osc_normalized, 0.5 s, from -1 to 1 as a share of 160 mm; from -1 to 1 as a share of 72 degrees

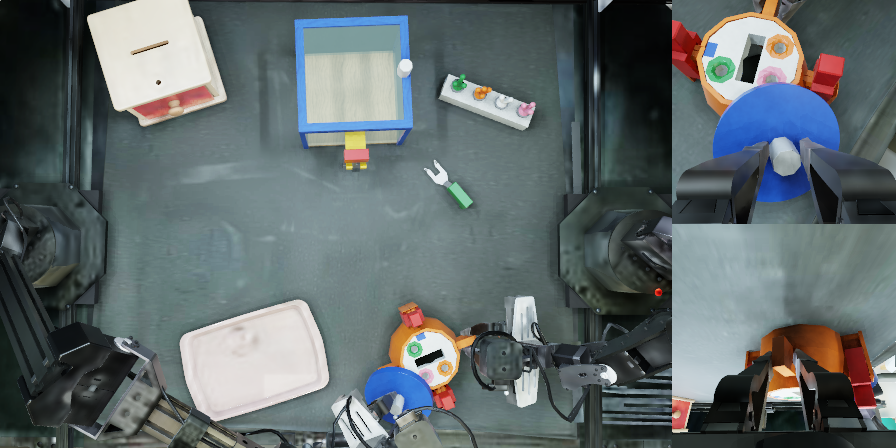R -143 -214 47, -1 64 -77, -100 0 1, 16. L -236 -102 72, 33 -49 -81, -82 -57 1, 22. Camera 0 -2 870, 5 0 -100, 1 -100 0

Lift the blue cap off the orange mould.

[-0.006, -0.001, 0.004, 0.000, 0.002, 0.007, 1.00, 0.005, -0.001, 0.057, 0.001, 0.002, -0.001, 1.00]
